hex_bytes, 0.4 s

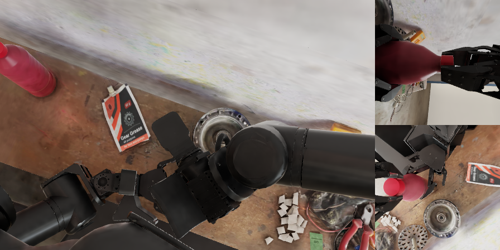R 27 734 25, 0 100 0, 84 0 54, 31. L 37 833 27, 100 0 -7, -7 0 -100, 67. Camera 982, 0 98 20, 100 0 0

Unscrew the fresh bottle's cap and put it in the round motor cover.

8017FF7607FA805542FFF800800800800800800BD5
